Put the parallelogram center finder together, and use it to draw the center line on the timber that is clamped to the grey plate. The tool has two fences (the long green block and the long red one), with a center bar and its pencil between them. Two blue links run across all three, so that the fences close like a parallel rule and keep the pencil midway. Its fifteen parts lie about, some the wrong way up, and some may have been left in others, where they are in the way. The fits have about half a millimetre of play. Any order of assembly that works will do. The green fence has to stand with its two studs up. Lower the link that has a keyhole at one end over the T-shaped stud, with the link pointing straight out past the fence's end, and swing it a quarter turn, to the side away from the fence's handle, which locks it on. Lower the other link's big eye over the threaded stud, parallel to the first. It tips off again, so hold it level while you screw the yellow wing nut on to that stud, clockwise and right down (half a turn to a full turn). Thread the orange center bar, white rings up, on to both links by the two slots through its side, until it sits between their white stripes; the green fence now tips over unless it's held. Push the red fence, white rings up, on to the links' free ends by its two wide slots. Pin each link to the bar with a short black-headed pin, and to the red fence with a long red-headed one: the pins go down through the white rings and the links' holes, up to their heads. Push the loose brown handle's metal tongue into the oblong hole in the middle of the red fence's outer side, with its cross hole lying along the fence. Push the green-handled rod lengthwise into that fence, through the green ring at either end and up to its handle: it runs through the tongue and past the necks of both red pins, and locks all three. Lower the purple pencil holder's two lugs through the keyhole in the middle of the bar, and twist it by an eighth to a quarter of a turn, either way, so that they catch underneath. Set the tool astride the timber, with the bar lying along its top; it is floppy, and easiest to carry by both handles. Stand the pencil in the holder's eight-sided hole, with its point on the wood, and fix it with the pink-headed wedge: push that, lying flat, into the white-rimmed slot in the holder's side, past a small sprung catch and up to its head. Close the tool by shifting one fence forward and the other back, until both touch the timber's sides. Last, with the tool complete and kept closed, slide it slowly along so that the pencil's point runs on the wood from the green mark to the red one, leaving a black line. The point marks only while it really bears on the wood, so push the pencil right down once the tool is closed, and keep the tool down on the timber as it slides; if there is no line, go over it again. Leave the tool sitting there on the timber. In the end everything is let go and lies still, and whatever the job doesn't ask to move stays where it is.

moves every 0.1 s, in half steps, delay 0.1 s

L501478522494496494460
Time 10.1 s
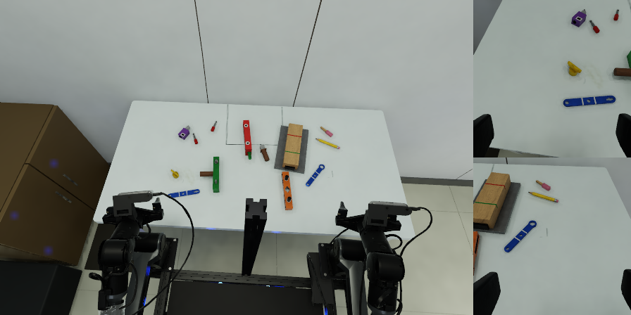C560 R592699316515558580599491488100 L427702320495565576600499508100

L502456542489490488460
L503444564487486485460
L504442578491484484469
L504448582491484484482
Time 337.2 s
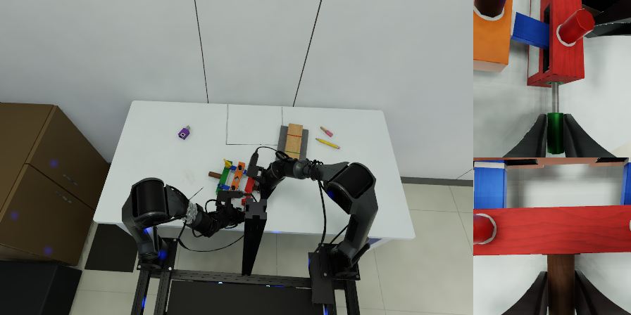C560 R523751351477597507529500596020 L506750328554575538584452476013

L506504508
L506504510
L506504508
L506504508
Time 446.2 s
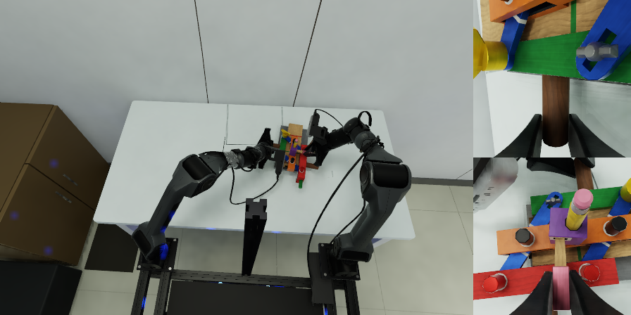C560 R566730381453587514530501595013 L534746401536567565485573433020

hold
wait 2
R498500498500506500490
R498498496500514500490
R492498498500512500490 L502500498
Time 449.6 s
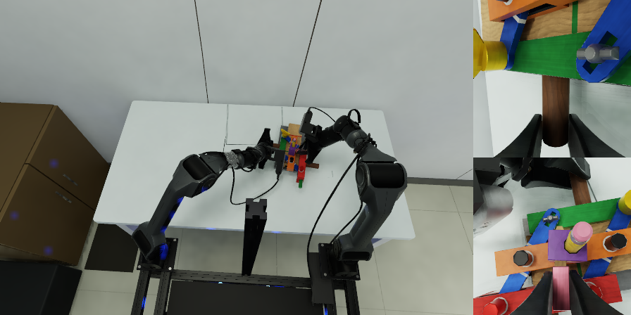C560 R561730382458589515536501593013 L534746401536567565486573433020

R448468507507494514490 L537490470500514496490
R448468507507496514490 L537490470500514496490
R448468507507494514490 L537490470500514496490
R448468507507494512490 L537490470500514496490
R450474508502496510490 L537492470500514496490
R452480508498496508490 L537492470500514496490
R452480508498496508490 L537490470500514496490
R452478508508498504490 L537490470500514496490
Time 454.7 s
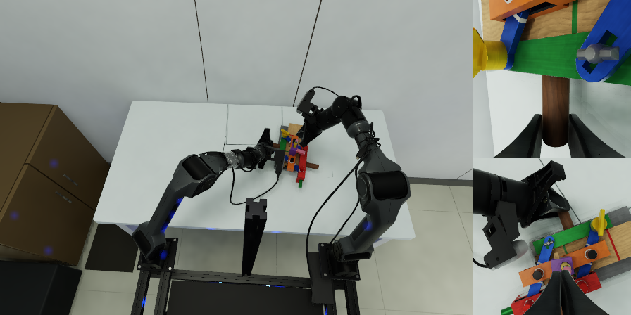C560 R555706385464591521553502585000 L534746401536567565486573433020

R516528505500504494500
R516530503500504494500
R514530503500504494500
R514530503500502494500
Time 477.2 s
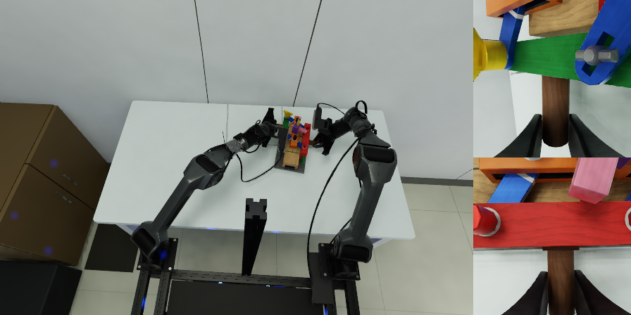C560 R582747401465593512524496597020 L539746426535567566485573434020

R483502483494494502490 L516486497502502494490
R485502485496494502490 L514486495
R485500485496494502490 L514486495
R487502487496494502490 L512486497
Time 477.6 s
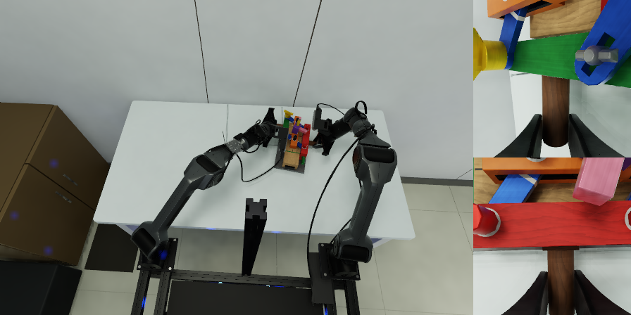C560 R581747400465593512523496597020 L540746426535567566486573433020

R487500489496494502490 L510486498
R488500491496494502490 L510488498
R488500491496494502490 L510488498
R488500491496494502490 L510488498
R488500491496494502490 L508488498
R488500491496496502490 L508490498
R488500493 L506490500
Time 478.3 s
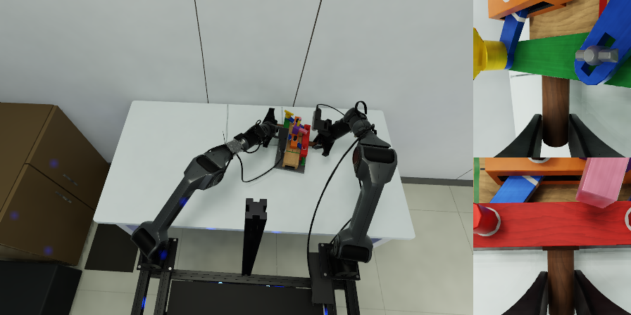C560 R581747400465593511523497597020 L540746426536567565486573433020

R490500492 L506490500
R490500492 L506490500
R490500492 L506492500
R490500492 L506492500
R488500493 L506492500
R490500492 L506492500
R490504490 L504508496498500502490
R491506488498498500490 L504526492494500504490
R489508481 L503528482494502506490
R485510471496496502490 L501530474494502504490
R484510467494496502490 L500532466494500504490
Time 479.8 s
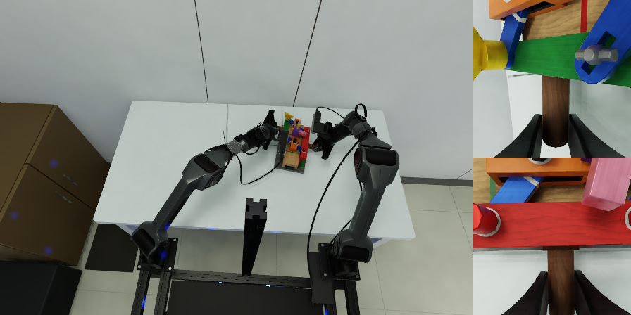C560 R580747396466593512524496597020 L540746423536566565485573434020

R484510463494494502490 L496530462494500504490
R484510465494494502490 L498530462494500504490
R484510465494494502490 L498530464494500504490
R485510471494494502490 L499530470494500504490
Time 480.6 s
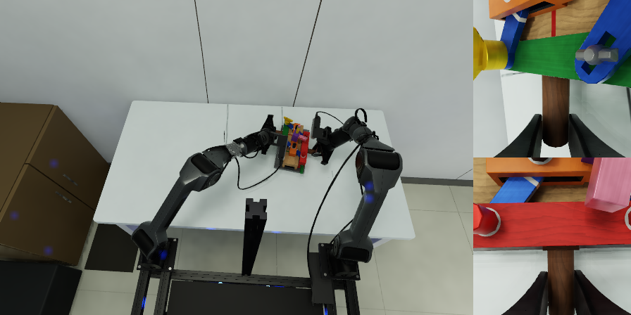C560 R579747390466593512524496597020 L538746417536567565485573434020

R487510481494494502490 L501528480494500504490
R489508483494494502490 L501528482494500504490
R489508483494494502490 L501528482494500504490
R487508483494494502490 L501528482494500504490
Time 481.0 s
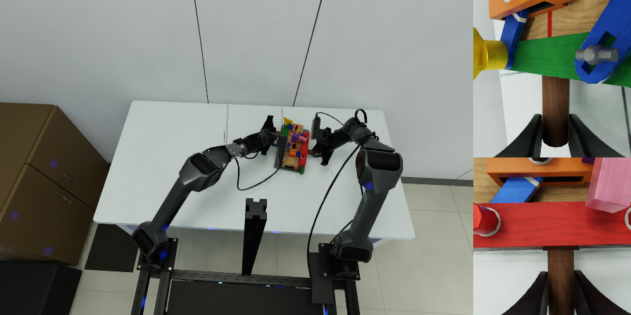C560 R579747390466593512524496597020 L538746417536567565485573434020

R489508483494494502490 L501526482494500504490
R489508483494494502490 L501526484
R487508483494494502490 L501526484
R494502496500498500490 L502514496498500502490
R500496510506502498490 L500504506500500502490
R501498514506502498490 L502506510
R503498520506502500490 L505508514
R505498524 L505506518
R507498528 L505508522
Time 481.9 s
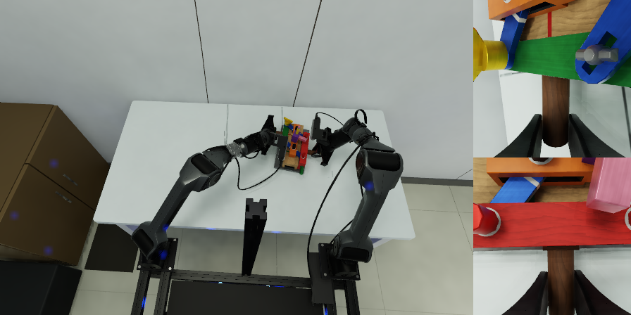C560 R579747390466593513524496597020 L538746417535567565484573433020

R508496532506502498490 L505508524
R510496536506502498490 L505508526
R510496540508502498490 L503508528
R510498542508504498490 L503506530
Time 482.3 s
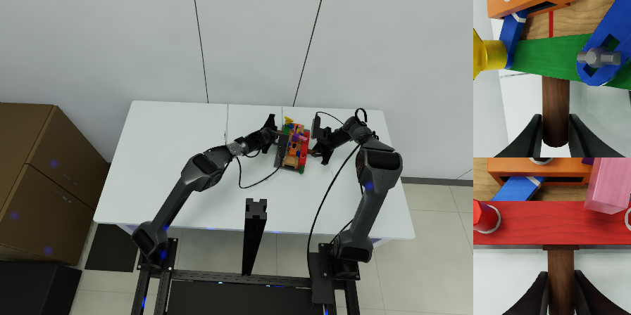C560 R579747390465593511523497597020 L539746418534568564482572433020

R510496544510504498490 L504506532502498494490
R510496548512504497490 L504506532502498494490
R510496550512502497490 L502508532502498494490
R510496552514502497490 L502506534502498492490
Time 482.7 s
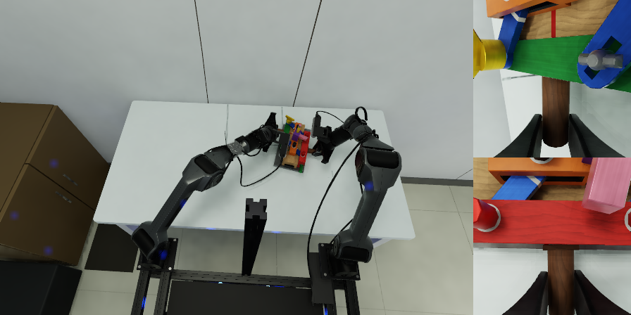C560 R580747391465593509524500597020 L540746420534569564481572433020

R511496554514502495490 L500506534502496492490
R511496554514500495490 L500506534502496492490
R511496554514500495490 L500506534500496492490
R509496554516500495490 L498506534500496492490
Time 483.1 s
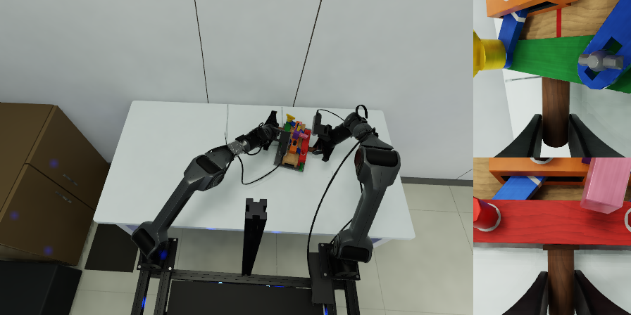C560 R580747393464593508525501597020 L541746422534568564480572434020

R508496550516500495490 L497508530500496492490
R506496544516500495490 L495508524500496492490
R506496542516500495490 L493508522500496492490
R506496540516500495490 L493508520502496492490
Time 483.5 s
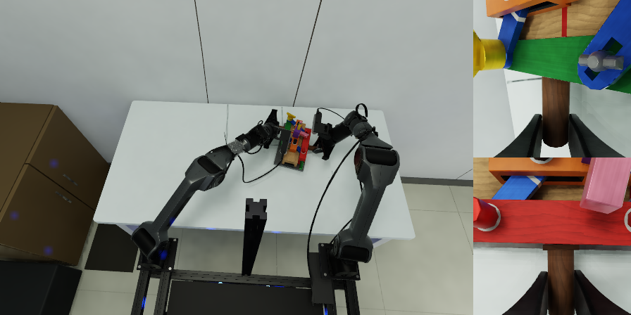C560 R581747394465593508525501597020 L542746424535569564480572433020

R506496540514500495490 L493508520502496492490
R506496540516500495490 L493508520500496492490
R506496540516500495490 L493508520502496492490
R506498540516500495490 L493508520502496492490
R506496540516500495490 L493508520502496492490
R506496540516500495490 L493508520502496492490
R506496540516500495490 L493508520502496492490
R506496540516500495490 L493508520502496492490
R506496540516500495490 L493508520502496492490
R489498523510494500490 L508496510502498490490
R474498503504488502490 L522486499501500488490
R461500488498484504490 L535478488503502486490
R447500475494480508490 L547468478503504484490
R442502469490478508490 L553472471503506484490
R438504461488476511490 L556476465501506484490
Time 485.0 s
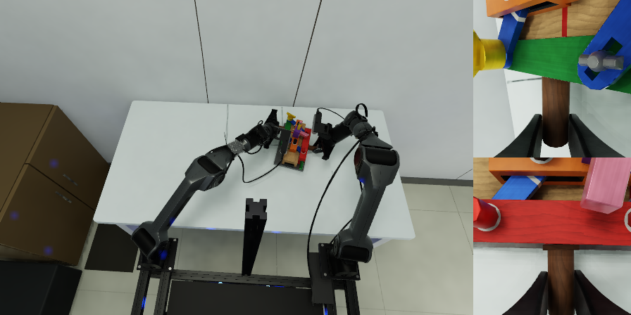C560 R581747395465593508525501597020 L542746424535568564480572434020

R438506455486474511490 L558480463499506486490
R435508449485474511490 L558486459497506486490
R433508441481472511490 L558488455497506488490
R431510435479470513490 L558492451495506488490
R431510431477468513490 L558498447496506490490
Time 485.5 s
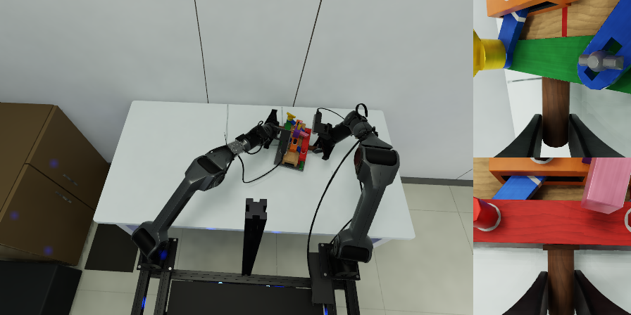C560 R581747394465593508525501597020 L542746424535568564480572434020

R428510425475466513490 L557500443494506490490
R428510425477464515490 L553500437493502488490
R428510423477460515490 L547500434493498488490
R426510423477456515490 L545498432493496488490
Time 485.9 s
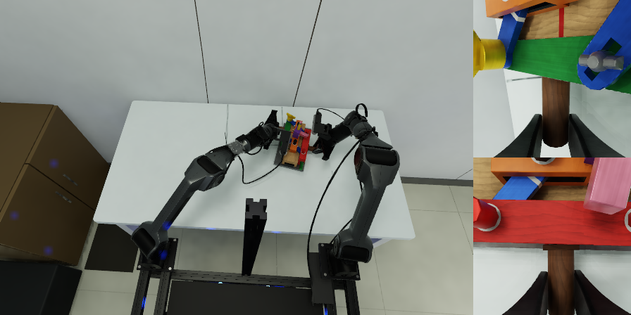C560 R580747394464593507524502597020 L541746423534568565481572434020

R426510423477456515490 L543498432493496486490
R441508443485464511490 L534498450495496488490
R454506460488470509490 L528498467496498490490
R463504472492476506490 L525498477496500492490
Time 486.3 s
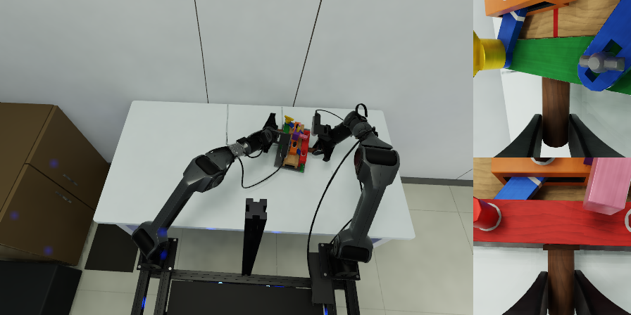C560 R580747392464593504520503598020 L539746419530568566484572433020

R461506470492476506490 L525498479496500492490
R467506476494478504490 L519498483498500492490
R471506481496480504490 L515500487498498494490
R475504487498482502490 L512500489498498494490
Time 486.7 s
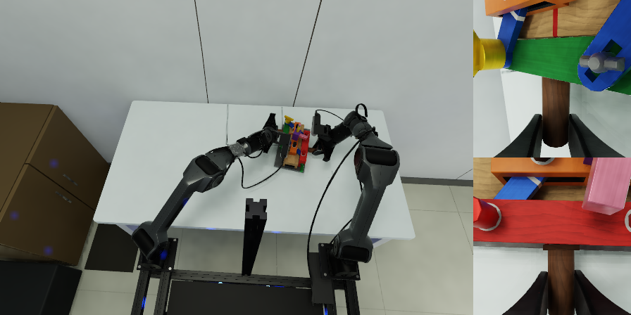C560 R580747392464593504520503598020 L539746419530568567484572433020

R478504491500484502490 L510500492498498494490
R482504495500486502490 L506500496498498496490
R486502499502486500490 L502500498
R488502503504488500490 L500500500498496498490
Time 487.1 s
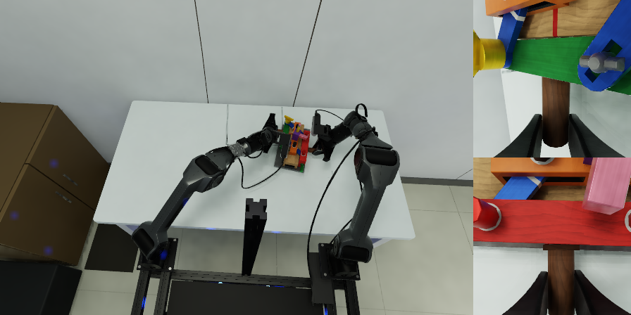C560 R580747392464593504520503598020 L539746419530568567484573433020

R488502505504488500490 L498500502
R488502505504488500490
R488502505504488500490
R488502505504488500490
R488502505504488500490
R488502505504488500490
R488502505504488500490
R488502505504488500490
R488502505504488500490
R490498510506492500490 L506500498500500496490
R495496518508498500490 L512500495
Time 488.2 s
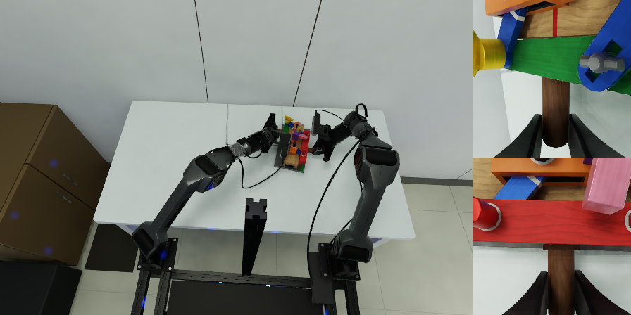C560 R580747392464593504520503598020 L539746419530568567484572433020

R495494524510500500490 L516500495500504496490
R497492530512504499490 L520500495502504496490
R497492530510502500490 L518500495502506496490
R497492530510502500490 L518500497502504496490
R498492532510502500490 L520500499502506496490
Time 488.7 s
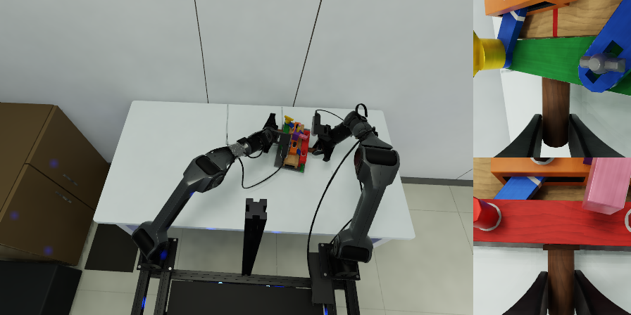C560 R580747392464593504520503598020 L539746419529569567484572433020

R500494536510502500490 L520500503502504496490
R500494540512502499490 L520500505502504496490
R500492542512502499490 L520500507502504494490
R502492546512502499490 L520498509502506494490
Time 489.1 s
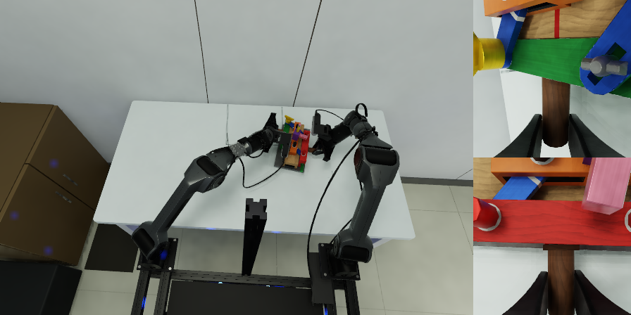C560 R580747392463593504520504598020 L540746420528569566483572432020

R502494548512502499490 L521498511504506494490
R502494550514504497490 L521498513504506492490
R500494546514504497490 L521498511506506492490
R500494542514504499490 L520498507506508494490
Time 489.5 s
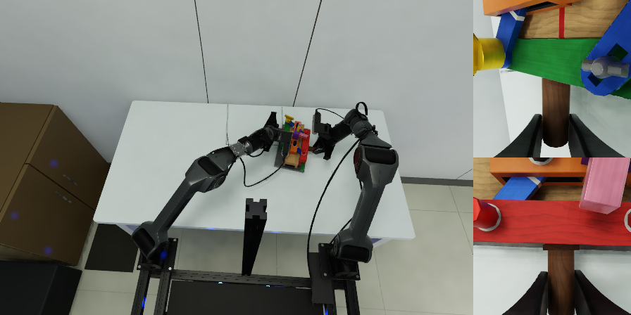C560 R580747393463593503520504598020 L540746421528570566484571431020

R500494542514504499490 L518498505506508494490
R500494540514504497490 L518498505506508494490
R500494540514504497490 L520498505506508494490
R500494540514504499490 L520498505506508494490
R500494540514504499490 L518498505506508494490
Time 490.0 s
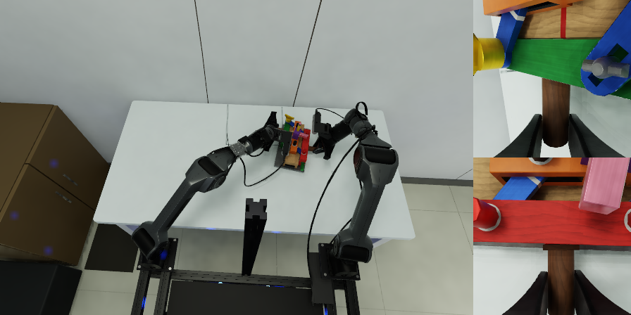C560 R580747394463593503520505598020 L540746421528570565484571431020

R500494540514502497490 L518498505506508494490
R501496530510502498490 L510504506504504496490
R503498522508504498490 L502508506502502498490
R505500516508504498490 L496510504500500500490
R507502512506504498490 L492512504500498502490
R507502518506502498490 L494512508
R507500522506502498490 L497512512
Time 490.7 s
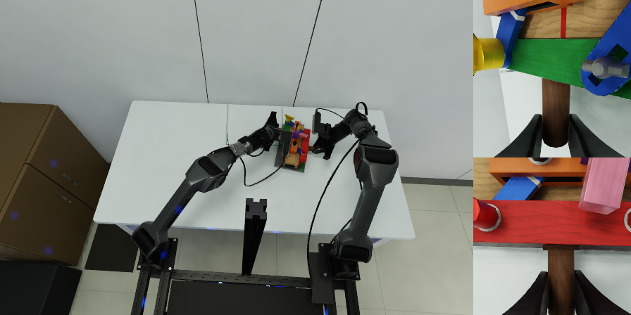C560 R580747394463593504520504598020 L540746421527570565484570431020

R509500526506502498490 L497512516
R509500530506502498490 L497512520
R510500532506502498490 L499512522
R512500535508502498490 L499512526
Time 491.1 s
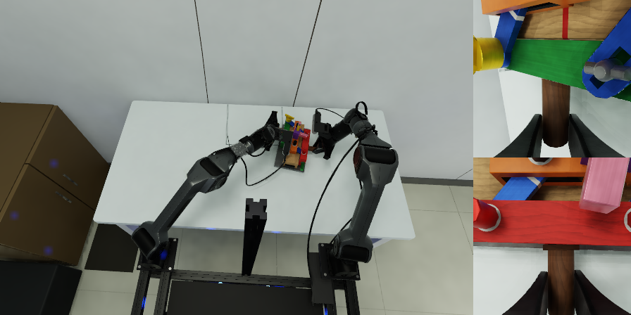C560 R580747394463593503520505598020 L540746421525572565483569430020

R510502534508502498490 L499512524
R509502530510502498490 L497512520
R509502528510502498490 L497512518
R509502528510502498490 L497512518504504496490
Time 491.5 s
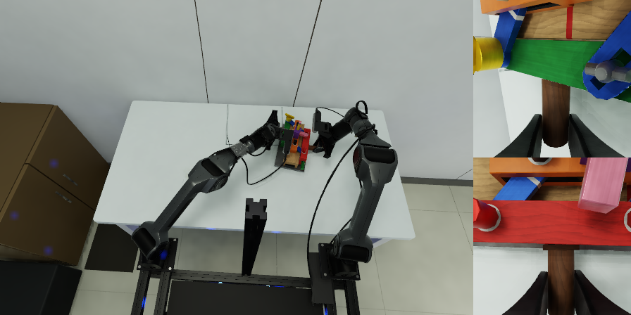C560 R581747395463593502520506598020 L540746422525572565483569430020

R509502528510502498490 L497512518
R509502528510502498490 L497512518
R507502526508502498490 L497512518
R507500526508502498490 L497512518
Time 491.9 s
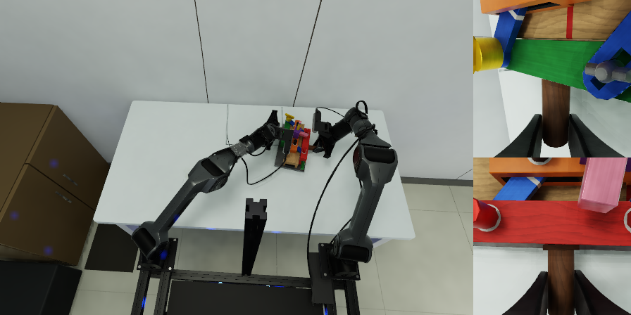C560 R581747395463593502520506598020 L540746422525572564483569429020

R507500520508502498490 L497508514504502498490
R505500514506502498490 L498506508
R502500508504500500490 L498506504502502498490
R500500502502500500490 L500504500500500500490
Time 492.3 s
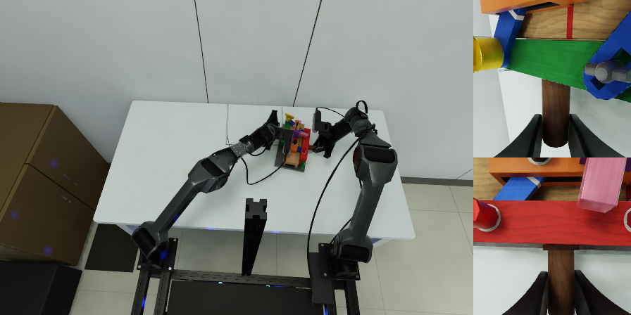C560 R581747395463593502520506598020 L540746422525572564484569429020

R500500498 L500502498
R500502498500500500514 L500502498500500500514
R500500500500500500507 L500502498500500500507
hold
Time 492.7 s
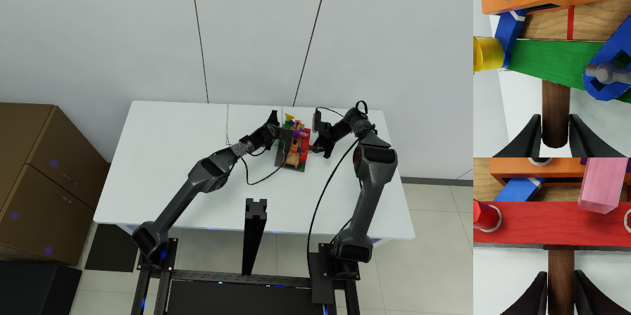C560 R580747394463593502519506598025 L542746421526572564486569429025

R512500505 L480508509500502510500
R516502505 L461518520501498514500
R516502505 L459518522501498514500
R514502505 L467520516499498512500
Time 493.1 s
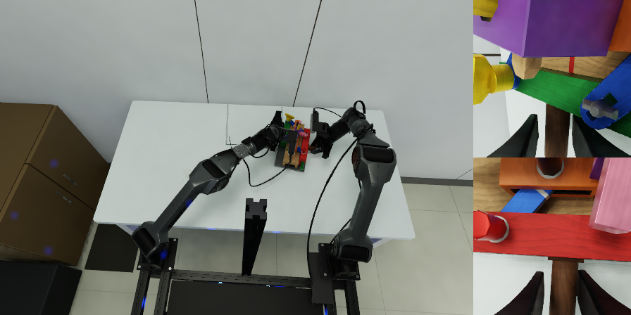C560 R578746394462593501518506598027 L545744420530570564487570430027

R512500505506506498500 L476518507502504506500
R510500506510510498500 L486514503506510498500
R510500506514512495500 L500506500507514488500
R508498506516512495500 L508496500509516482500
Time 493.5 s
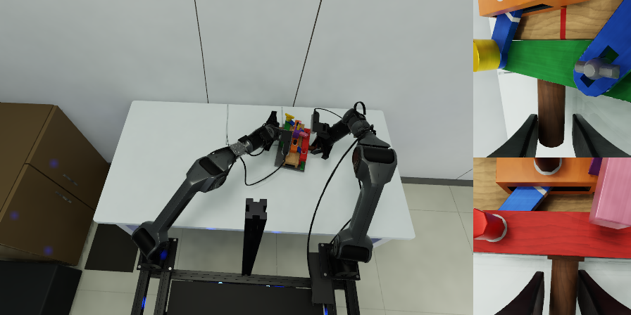C560 R579747394462593504521505598027 L540747421529571564483570430027

R506496506512508495500 L508496500507510486500
R506494508508504498500 L508496500506506492500
R504492508506502498500 L508494498
R504492506 L508494498
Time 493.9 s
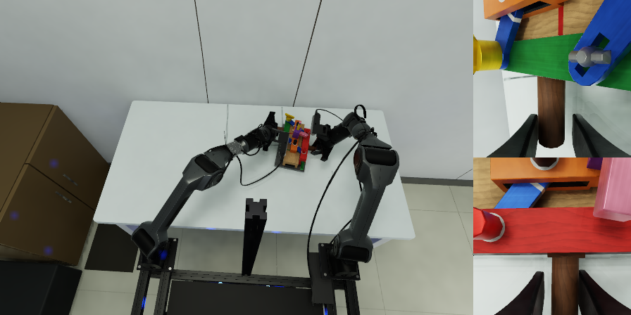C560 R579748394464593508524501597027 L540747422536567565484573434027

R504492506 L508494498
R504494506 L508494498
R502496504 L506496498
L504496498
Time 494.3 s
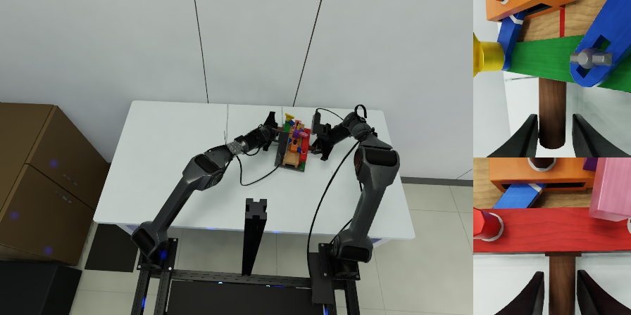C560 R579747394465593510525499597027 L541747422537566565484573434027

L504498498
hold
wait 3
R500500502 L502498500
R500500502500500500474 L502498500500500500473
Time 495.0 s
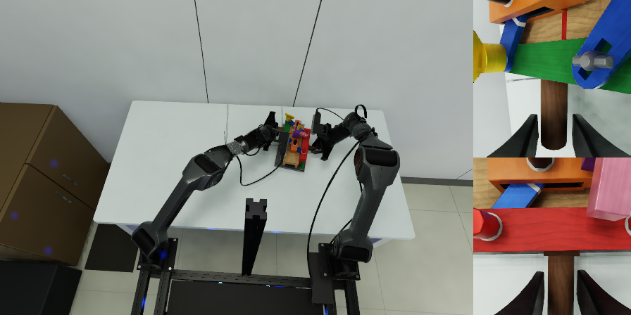C560 R580747395465593511525498597027 L541746422537566565485574434027

R500500502500500500474 L502498500500500500473
R500500502500500500481 L502500500500500500481
R500500502500500500481 L502500500500500500480
R500500502500500500481 L502498500500500500480
R502500506 L500502502
R505500512502500500490 L498506506
R505500514 L500506508
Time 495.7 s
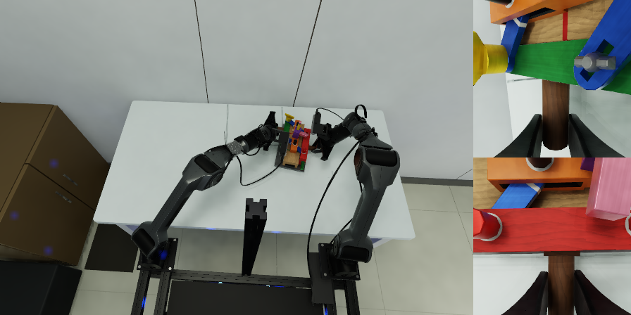C560 R580747395465593511525498597020 L541746422537566565484574434020

R505500516 L500506510
R505500518 L501506512
R507500518 L501506514
R505500520 L501508516
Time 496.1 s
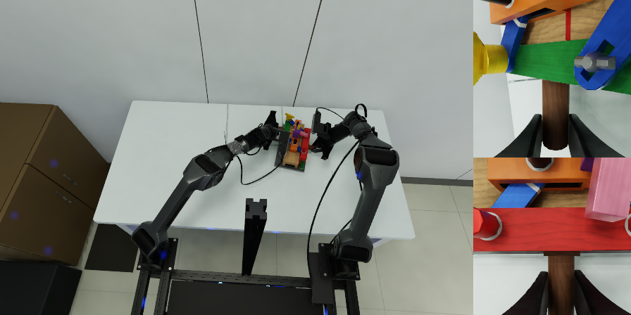C560 R580747395464593510524499597020 L541746423537566565483574435020

R505500520 L501508516
R505500516 L501508512
R505500512 L498508510
R504500510 L498508506
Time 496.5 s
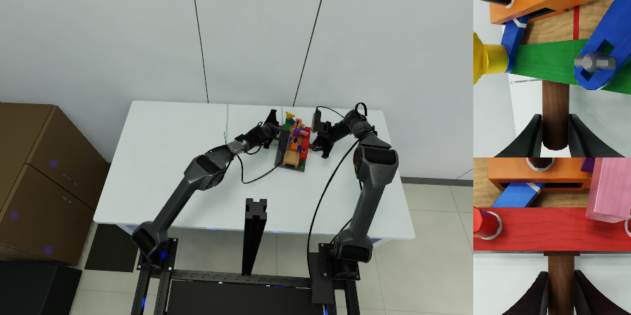C560 R580747397464593510523499597020 L542746424537566565483574435020

R502500510 L498508506
R502500508 L498508506
R502500508 L498508506
R502500506 L498508506
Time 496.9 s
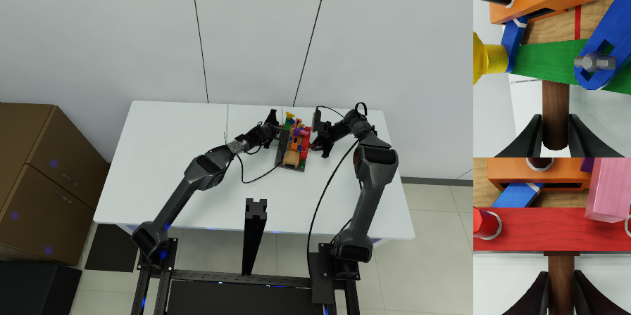C560 R580747397464593510523499597020 L542746424537566565483574435020

R502500506 L498506504
R502500504 L498506504
R502500504 L498506502
L498506502
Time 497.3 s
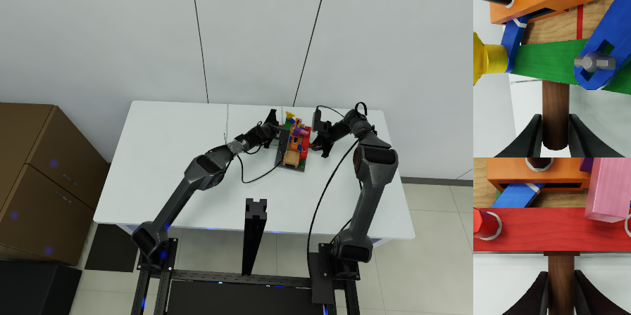C560 R580747398464593510524499597020 L542746425537566565484574435020

L498506502
R502500506 L498506506
R502500508 L500506508
R502500510 L500504510
R502500510 L500504510
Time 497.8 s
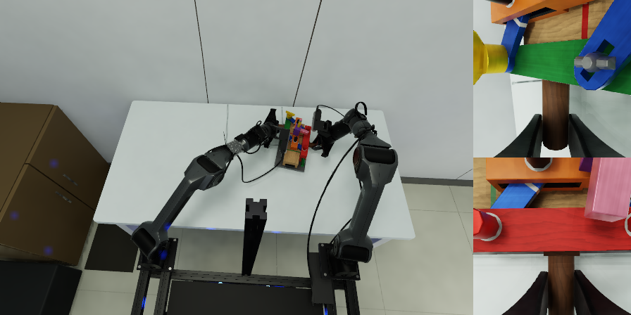C560 R581747399464593511525498597020 L542746426538565565485574435020

R502502508 L498506508
R502502506 L500506506
R502502506 L498506506
R502502506 L498506506
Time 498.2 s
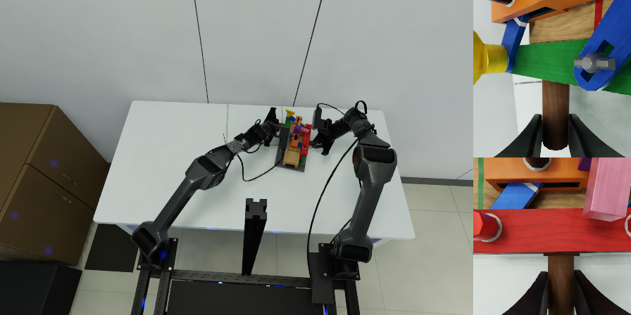C560 R581747401465593512525497597020 L542746427539565566486574435020

L498506504
L498506500
R498502496 L496506498
R498502494 L496504498
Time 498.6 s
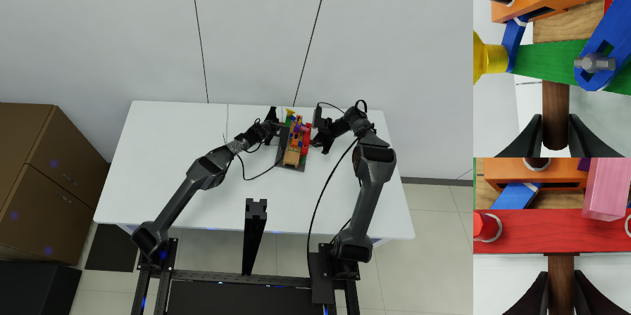C560 R582747402465593512525497597020 L543746429539565566486574435020

R498502494 L496506496
R498502496 L496506498
R498502496 L496504496
R498502496 L496504498
R498502496 L496504498
R500502496 L496504498
R500502496 L498504498
R500502496 L498504498
R498502496 L498504498
R500502496 L498504498
